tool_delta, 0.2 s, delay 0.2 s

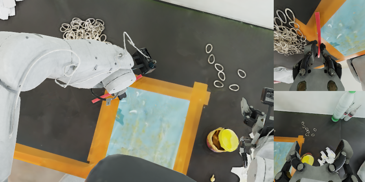R 338 1086 169, 17 60 78, 98 -2 -20, 120. L -60 1233 236, -1 100 0, 49 1 -87, 8. Camera 1282, 0 98 18, 100 0 0

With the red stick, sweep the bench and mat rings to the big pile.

L545518500499500466496
